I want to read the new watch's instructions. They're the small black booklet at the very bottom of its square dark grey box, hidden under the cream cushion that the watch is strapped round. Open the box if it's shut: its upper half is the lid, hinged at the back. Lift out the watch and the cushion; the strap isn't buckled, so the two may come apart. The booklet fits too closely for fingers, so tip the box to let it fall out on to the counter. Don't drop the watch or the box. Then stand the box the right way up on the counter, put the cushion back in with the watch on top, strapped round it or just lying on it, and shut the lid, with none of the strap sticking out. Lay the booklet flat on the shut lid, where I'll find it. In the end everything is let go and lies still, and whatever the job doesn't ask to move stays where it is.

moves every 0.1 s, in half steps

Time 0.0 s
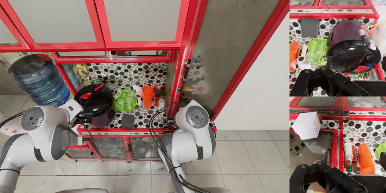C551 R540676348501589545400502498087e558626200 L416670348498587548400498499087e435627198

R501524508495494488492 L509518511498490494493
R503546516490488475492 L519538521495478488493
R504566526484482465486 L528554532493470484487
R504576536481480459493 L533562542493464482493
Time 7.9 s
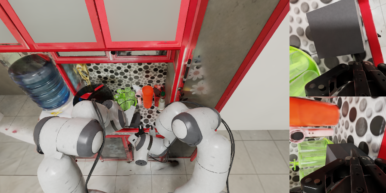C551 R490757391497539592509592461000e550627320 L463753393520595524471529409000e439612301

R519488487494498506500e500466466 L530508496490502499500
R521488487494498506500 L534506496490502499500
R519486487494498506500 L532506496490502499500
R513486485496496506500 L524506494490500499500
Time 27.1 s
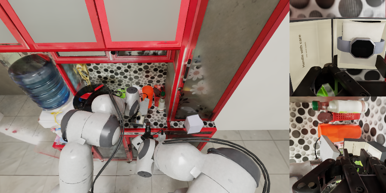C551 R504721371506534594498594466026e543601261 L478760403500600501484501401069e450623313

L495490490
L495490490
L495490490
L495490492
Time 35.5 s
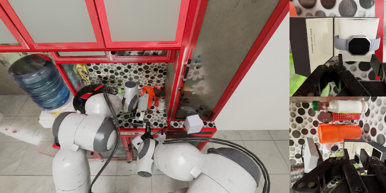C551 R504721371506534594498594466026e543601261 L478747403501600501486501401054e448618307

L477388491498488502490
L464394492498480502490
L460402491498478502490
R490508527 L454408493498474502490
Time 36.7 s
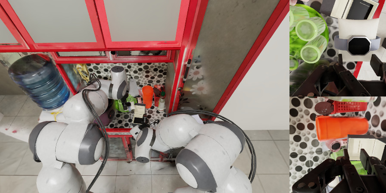C551 R498725389502534594497594466026e546605285 L462719404500600501523501403054e441608294

R469534576494498504500 L456428495498472500490
R467530584496498504500 L452422495496468500490
R472534588 L442412496496464500490
R478536589496498504500 L436406496498460500490
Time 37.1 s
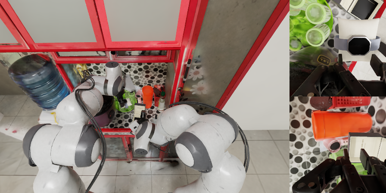C551 R494730400501535594496593465026e548610298 L455710404500600501540501408054e439607291

R483532573 L446416497498466500490
R487532575 L464438494498478500490
R487530573 L481458491496488502490
R488524563 L493472490496494502490
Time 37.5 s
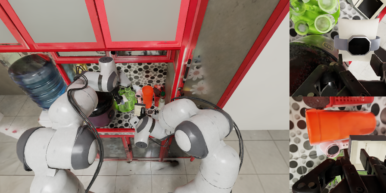C551 R494734411500536593496593464026e550616308 L450704405500600501550501414054e438606289

R488522557 L495478492
R489518551 L494478494
R490512537 L494478494
R488508533 L494478496
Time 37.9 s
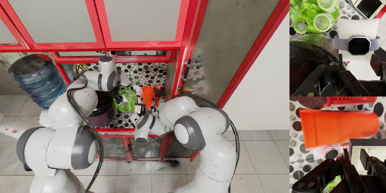C551 R494737417501536593496593464026e551620313 L450703404500600500551500414054e438606289

R488506529 L494482496
R488504527 L494490496
R489500521 L494496498
R489500519 L494500498
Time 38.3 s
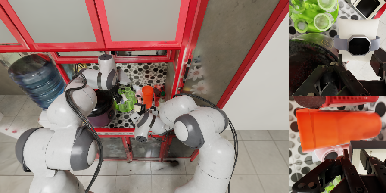C551 R494739420501536593495593464026e551622316 L450701404500600500551500414054e438606288

R489500519 L496502500
R489500521 L496502500
R489502523 L498502500
R489500519
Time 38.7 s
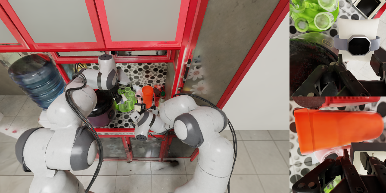C551 R494740423501536593496593464026e552624318 L449701404499600500551500414054e438606288

R487498513
R488496507
R488494505
R488494503
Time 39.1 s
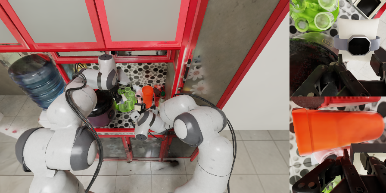C551 R494740424502536593495593464026e552625319 L449701404499600500551500414054e438606288

R488494503
R488494503
R492496501
R496496500
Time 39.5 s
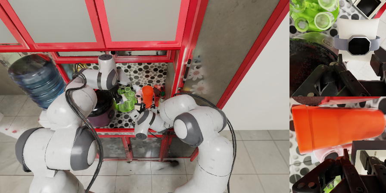C551 R492740424500537593495593463026e552625319 L449701404499600500551500414054e438606288

hold
hold
hold
hold
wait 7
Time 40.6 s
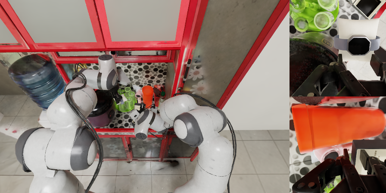C551 R492740424500537593495593463026e552625319 L449701404499600500551500414054e438606288

hold
hold
hold
hold
R502500498500500500474
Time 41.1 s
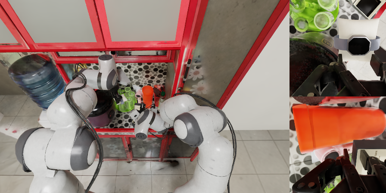C551 R492739424500537593495593463025e552625318 L449701404499600500551500414054e438606288

R500500498500500500474
R500500498500500500476
R500500498500500500486
hold
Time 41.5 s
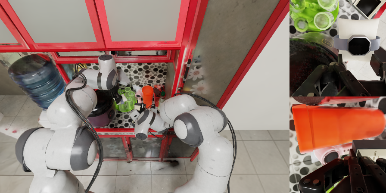C551 R492739424500537593495593463004e552624318 L449701404499600500551500414054e438606288

hold
R500482496502500498500
R499464492504502496496
R499452492503500484496
R497444492502500476496
R494452496496498464496
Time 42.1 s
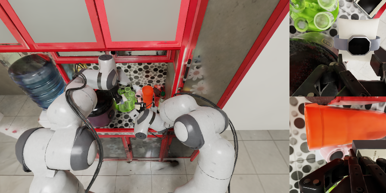C551 R493735424501536593501593464004e551622316 L449701404499600500551500414054e438606288

R492462498493498457496
R490474501491496451496
R490482505489496451496
R489490509489494449496
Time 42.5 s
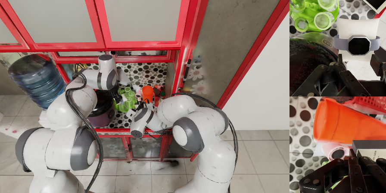C551 R493731422508539592527588460004e549619312 L449701404499600500551500414054e438606288

R489496513489494449496
R491500513491494449496
R491504513491494449496
R493510514493494447496
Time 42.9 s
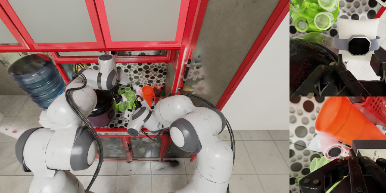C551 R492731422513541590551576459004e547619312 L449701404499600500551500414054e438606288

R493514514493496447496
R495522514495496446496
R495528514497496446496
R499534512497496446496
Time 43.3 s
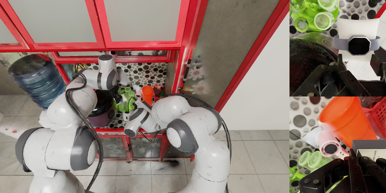C551 R492732422518539591571558461004e544621313 L449701404499600500551500414054e438606288

R501538512497496446496
R503542510499496446496
R505544510499496446496
R505546508501494446496
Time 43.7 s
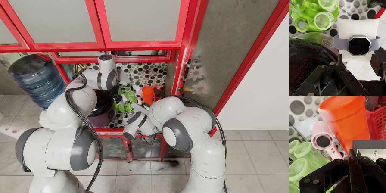C551 R494736422523535591586537465004e540624315 L449701404499600500551500414054e438606288

R503546508502492444496
R501544508506492444496e452548527
R499542508506492444496e450550527
R496538508508492444496
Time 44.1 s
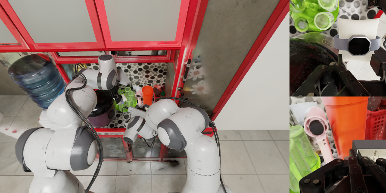C551 R496742421526528592594513469004e536628318 L449701404499600500551500414054e438606288

R491534509510494442496
R491528509512494443496
R489524511512496443496
R489520511512496443496
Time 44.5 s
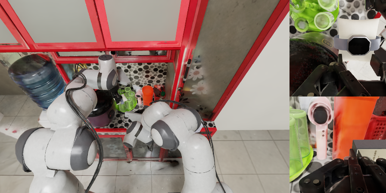C551 R496745420528519594596491473004e531632319 L449701404499600500551500414054e438606288

R487516511514498443496
R487512509511498459496
R487510509510500475496
R489506509507502484496
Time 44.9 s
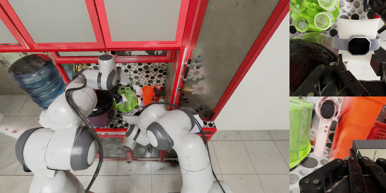C551 R495747420529510595593472475004e526637321 L449701404499600500551500414054e438606288

R493502512507502490496
R493504510506502492496
R494504508506502492496
R494508506504502494496
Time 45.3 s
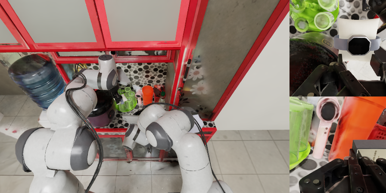C551 R495746421530508595592470474004e526638321 L449701404499600500551500414054e438606288

R494508504
R498504504499502514496
R502496504496504530496
R504488502493504546496
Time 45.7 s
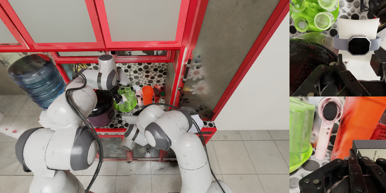C551 R494747422530508595593474473004e525639322 L449701404499600500551500414054e438606288

R504486500489504553496
R506476498486506559496
R506466496488508559496
R505458490488510561496
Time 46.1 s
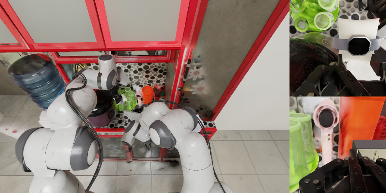C551 R493745424529517594596497471004e530636321 L449701404499600500551500414054e438606288

R503456486488510561496
R499456482490510561496
R497456478490510560496
R498456476492510560496
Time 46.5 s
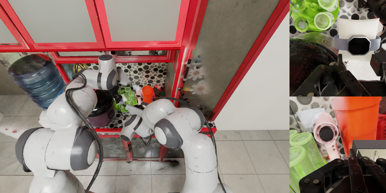C551 R491739426527526593592523467004e534631319 L449701404499600500551500414054e438606288

R496458474492512560496
R498460474494512560496e529446458
R498462472494512560496e527448458
R498464470496510560496
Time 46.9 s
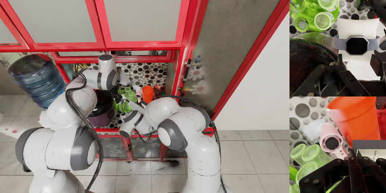C551 R489735426524532592582544463004e537627317 L449701404499600500551500414054e438606288

R500466470496510560496
R504470468498510560496
R506472466498510560496
R506476462500508558496
